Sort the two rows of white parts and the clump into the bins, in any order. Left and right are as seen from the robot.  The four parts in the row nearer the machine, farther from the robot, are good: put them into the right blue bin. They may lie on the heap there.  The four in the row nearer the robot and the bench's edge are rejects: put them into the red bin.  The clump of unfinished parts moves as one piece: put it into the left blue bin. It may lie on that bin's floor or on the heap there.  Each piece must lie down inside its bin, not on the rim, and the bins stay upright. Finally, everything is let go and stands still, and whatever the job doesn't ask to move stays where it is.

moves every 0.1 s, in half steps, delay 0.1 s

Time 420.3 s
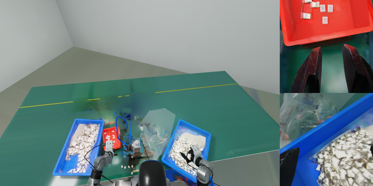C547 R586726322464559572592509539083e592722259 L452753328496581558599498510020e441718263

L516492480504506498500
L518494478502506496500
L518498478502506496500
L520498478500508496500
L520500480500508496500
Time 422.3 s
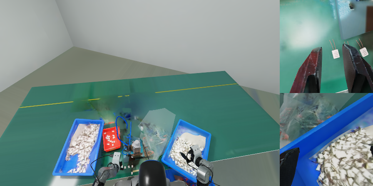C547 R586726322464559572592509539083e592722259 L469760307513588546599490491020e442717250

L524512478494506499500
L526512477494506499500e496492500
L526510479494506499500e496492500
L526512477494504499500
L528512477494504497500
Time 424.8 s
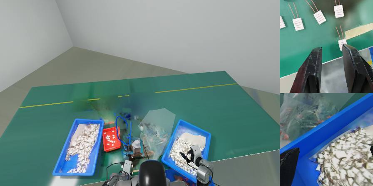C547 R586726322464559572592509539083e592722259 L488768293516592535598490484020e445723251

L513500493
L513500493
L513500493498502500500
L515500492
L515500490
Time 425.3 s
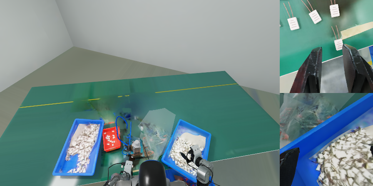C547 R586726322464559572592509539083e592722259 L489768293515592536598491484020e447725251

L517502486
L517500488
L513500493
L509500493
L508498495
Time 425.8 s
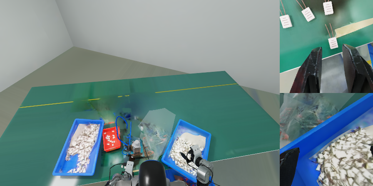C547 R586726322464559572592509539083e592722259 L491769292515592535598490484020e448727252

L506498495
L508498495
L508498495
L508498495
L507500493
L507500493
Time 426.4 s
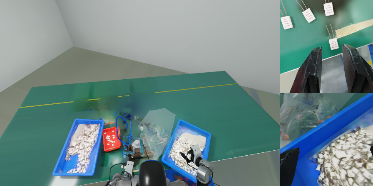C547 R586726322464559572592509539083e592722259 L491769292514592535598491484020e448727252

L507500493
L507498493
L507498493
L507498493
L508498495
L508502497
L510506497
L510510497
L508512497
L508510497
L508510497
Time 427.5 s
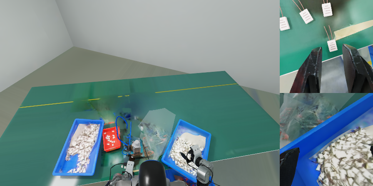C547 R586726322464559572592509539083e592722259 L491770293515592535598491483020e449728252

L510508497
L508508499
L508508497
L508508495
L508508495
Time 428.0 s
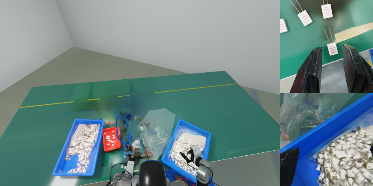C547 R586726322464559572592509539083e592722259 L492772294515592535598491483020e450729252

L507510493
L505510493
L507510493
L507508493
L507504493
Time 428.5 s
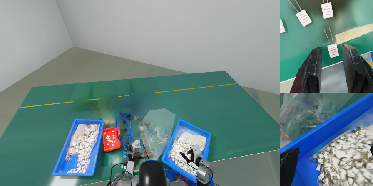C547 R586726322464559572592509539083e592722259 L492773294515592536598491483020e450729251

L505504491
L505504491
L505504491
L505502493
L505502491
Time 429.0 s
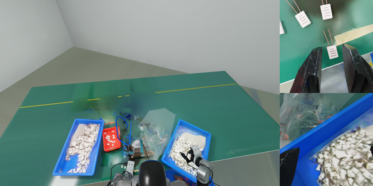C547 R586726322464559572592509539083e592722259 L492773294515592536598491483020e450729251

L505504491
L505504491
L505504491
L505504489
L505504489
L505502491
L505502493
L505502491498500500480
L505504491498500500480
L507502491498502498491
L507502491498502498491
L507502489498502498491
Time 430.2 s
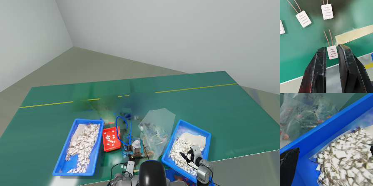C547 R586726322464559572592509539083e592722259 L492773294514592536598491484010e451729251

L505502491
L505502491
L505502493
L505502493
L505502491
L505502491
L505502491
L505502491
L505502493
L505502493
L505502491
L505502489
L505502491
L499492492495504494491
L491484493495506492491
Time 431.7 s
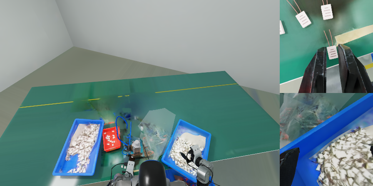C547 R586726322464559572592509539083e592722259 L492773294514592537598492483010e450729251

L487476493495506490491
L490472499499504488491
L490472503499502488491
L489474507501502490491
L487476511501502492491
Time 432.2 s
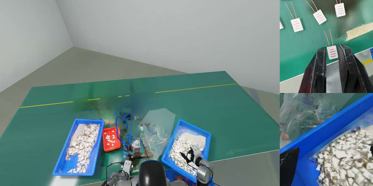C547 R586726322464559572592509539083e592722259 L487769294518592534597488481010e444722251

L485478512503500492491
L485478513503498494491
L483478516504498496491
L484478520506498495491
L482482518504498496491
